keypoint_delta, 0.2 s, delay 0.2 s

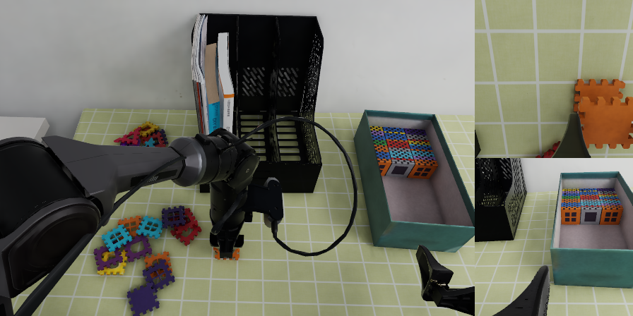R 329 478 221, -2 36 93, 100 5 0, 100. L -9 582 305, -2 100 -2, -2 -2 -100, 46. Camera 629, 1 76 65, 100 -1 0

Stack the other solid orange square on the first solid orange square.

R500500500 L497525497507499512506499488
